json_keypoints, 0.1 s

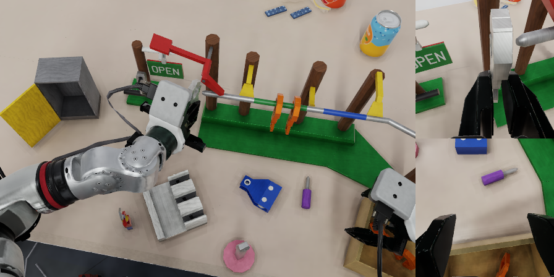R 290 -262 86, 22 61 -76, 94 -34 1, 66. L 399 40 141, 92 -22 -34, -24 -97 -2, 9. Camera 75 -59 662, 45 10 -89, 22 -97 0
{"right": {"points": [263.1, -334.5, 177.2, 249.5, -247.2, 85.2, 330.6, -276.5, 85.9]}, "left": {"points": [289.6, 66.3, 181.3, 396.0, 26.0, 140.5, 402.9, 53.9, 141.0]}}

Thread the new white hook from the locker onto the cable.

{"right": {"points": [263.0, -334.5, 177.0, 248.9, -247.0, 85.1, 331.1, -276.5, 85.8]}, "left": {"points": [290.3, 67.7, 182.0, 398.1, 32.5, 141.7, 402.8, 52.0, 142.1]}}
